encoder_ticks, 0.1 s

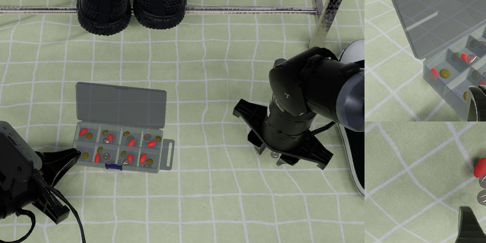R joints 28 105 -59 -2 48 66, 281 -157 28, -1 -1 -100, -58 -81 2, 26. L joints -6 112 -10 40 -70 5, 270 144 31, 61 -65 -45, -72 -69 1, 0. Camera 12 -1 714, 42 -3 -91, -1 -100 2
2364,3246,1379,2026,2589,2796,26,1977,3323,1930,2498,1252,2101,0

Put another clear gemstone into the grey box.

2359,3260,1393,2026,2568,2797,27,1973,3334,1924,2484,1259,2103,0
